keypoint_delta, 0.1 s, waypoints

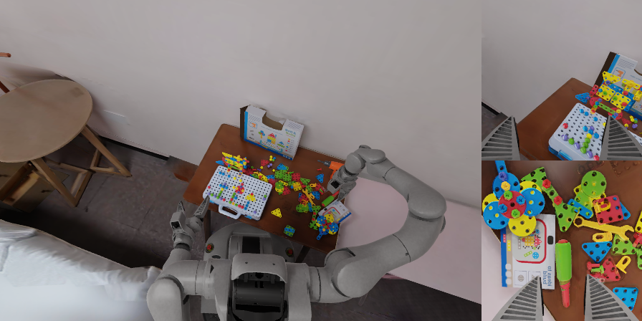R 471 1180 557, 1 100 1, -60 0 80, 58. L -195 1069 472, 5 36 93, 95 -31 7, 119. Camera 1260, 1 84 54, 100 -1 0

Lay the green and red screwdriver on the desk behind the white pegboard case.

R503511504500501495496500504
